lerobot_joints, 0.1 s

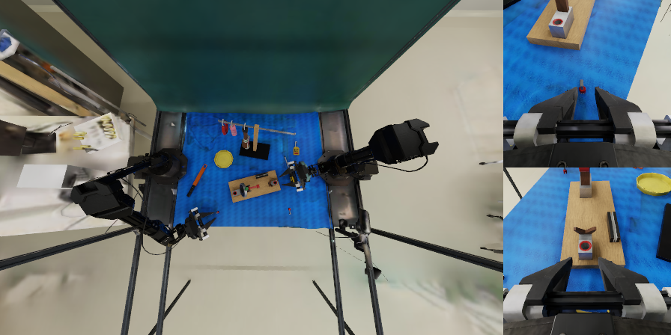R joints 12 6 75 -5 -52 2, -75 -157 56, -23 84 -48, 96 26 -1, 37. L joints -73 27 29 -117 -69 37, -261 201 39, 39 -76 -53, -89 -45 -1, 20. Camera -158 7 802, 20 0 -98, 1 -100 0
{"right_j1.pos": 11.8, "right_j2.pos": 5.7, "right_j3.pos": 74.9, "right_j4.pos": -5.0, "right_j5.pos": -51.7, "right_j6.pos": 1.7, "right_grip.pos": 59, "left_j1.pos": -72.7, "left_j2.pos": 26.9, "left_j3.pos": 28.7, "left_j4.pos": -116.9, "left_j5.pos": -69.2, "left_j6.pos": 37.2, "left_grip.pos": 31}

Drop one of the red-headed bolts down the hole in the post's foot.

{"right_j1.pos": 11.8, "right_j2.pos": 5.7, "right_j3.pos": 74.9, "right_j4.pos": -5.0, "right_j5.pos": -51.7, "right_j6.pos": 1.7, "right_grip.pos": 60, "left_j1.pos": -71.1, "left_j2.pos": 27.4, "left_j3.pos": 29.7, "left_j4.pos": -115.7, "left_j5.pos": -68.2, "left_j6.pos": 36.2, "left_grip.pos": 31}
